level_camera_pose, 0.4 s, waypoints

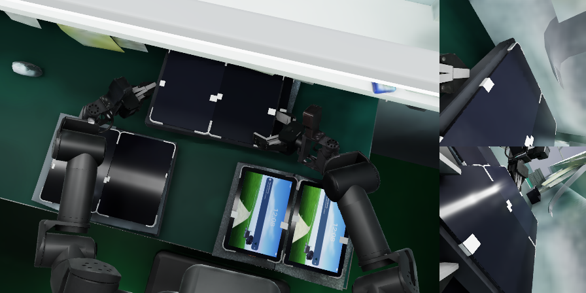R 116 1176 374, -78 32 53, 62 41 67, 107. L -199 1188 485, 66 47 58, 59 15 -79, 0. Camera 1300, 0 97 25, 100 0 0
R529794343422532553562541567107 L450797371566547558559515421000

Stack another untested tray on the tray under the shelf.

R537796351420529553560541568107 L464800378569545557557515419000
